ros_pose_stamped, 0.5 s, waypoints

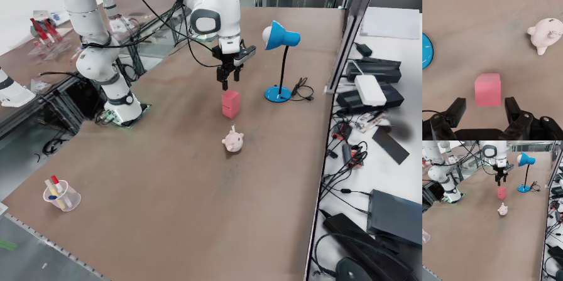R 544 179 173, -1 -1 -100, -30 -95 1, 64. Camera 872 -603 745, -35 57 -74, 90 41 -12
pose: {position: {x: 0.5443, y: 0.1794, z: 0.1732}, orientation: {x: 0.988, y: -0.154, z: -0.003, w: 0.004}}
gripper: {position: 0.0643}

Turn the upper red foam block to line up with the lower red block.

pose: {position: {x: 0.5385, y: 0.1779, z: 0.1833}, orientation: {x: 0.988, y: -0.153, z: 0.000, w: 0.002}}
gripper: {position: 0.0646}
